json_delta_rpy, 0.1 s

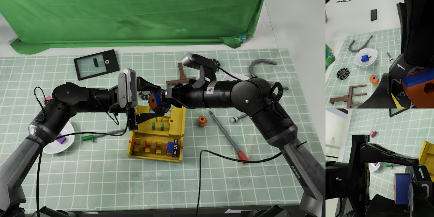R 291 -17 325, 31 69 -65, 24 -72 -65, 16. L 288 11 306, 19 -91 -37, -96 -9 -25, 64. Camera -1 -1 860, 44 0 -90, 0 -100 0

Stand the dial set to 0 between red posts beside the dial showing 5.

{"right": {"grip": 0.00}, "left": {"grip": 0.29}}
